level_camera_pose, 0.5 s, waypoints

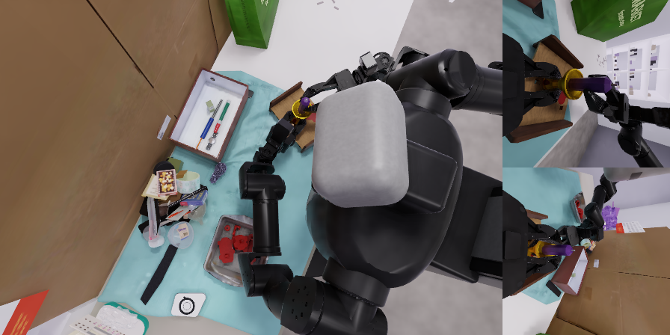R 172 896 364, -90 26 -37, -38 -2 92, 27. L 171 992 365, 55 39 74, 80 0 -60, 20. Camera 1059, 0 98 18, 100 0 0
R543724341410526463462498592027 L543748341555539574580500440020

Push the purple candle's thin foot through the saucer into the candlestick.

R544726341411528464462499593052 L543748341555539574580500440000
